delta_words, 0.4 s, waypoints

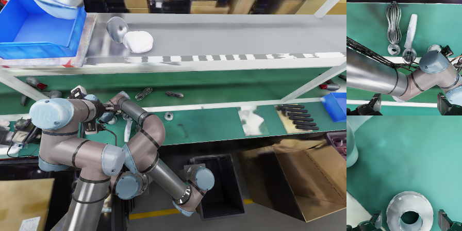R -461 972 375, 1 100 -1, -64 0 -77, 87. L -291 552 273, -3 87 50, -99 3 -10, 87. Camera 988, 5 92 40, 100 -6 0

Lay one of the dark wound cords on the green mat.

R up 29 tipaway 0 open 1
